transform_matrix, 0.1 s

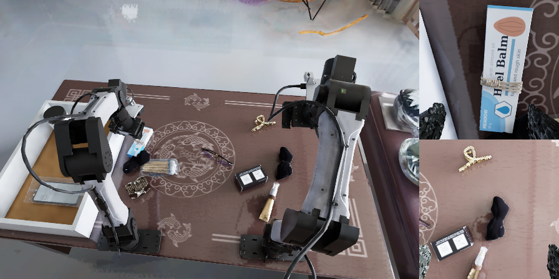R 281 -277 313, 49 -1 -87, -1 -100 0, 94. L 370 288 79, 14 0 -99, -22 -98 -3, 67. Camera -158 -44 858, 55 3 -83, 5 -100 -1
right matrix: 0.872 -0.015 0.490 0.281 -0.011 -1.000 -0.011 -0.277 0.490 0.004 -0.872 0.313; gripper: 0.094
left matrix: 0.966 -0.219 0.136 0.370 -0.221 -0.975 0.003 0.288 0.132 -0.033 -0.991 0.079; gripper: 0.067

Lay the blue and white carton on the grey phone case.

right matrix: 0.872 -0.014 0.490 0.281 -0.011 -1.000 -0.010 -0.277 0.490 0.003 -0.872 0.313
left matrix: 0.955 -0.258 0.147 0.368 -0.255 -0.966 -0.042 0.276 0.152 0.002 -0.988 0.082; gripper: 0.066
